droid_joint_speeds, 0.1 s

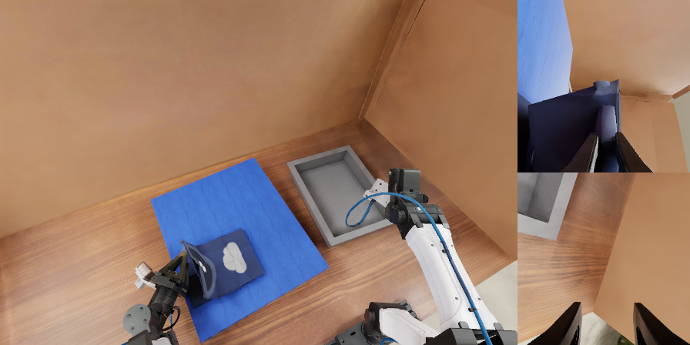R joints -26 64 56 -43 33 -63, 220 -463 234, 22 -73 -65, 31 -58 75, 33. L joints 6 101 18 85 48 -95, 357 160 173, 75 -66 3, 3 8 100, 12. Camera 30 85 905, 55 -25 -80, -41 -91 0

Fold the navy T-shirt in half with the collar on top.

[0.00, 0.00, 0.00, 0.00, 0.00, 0.00, 0.64, 0.06, 0.02, -0.01, 0.02, 0.05, 0.02, 1.00]
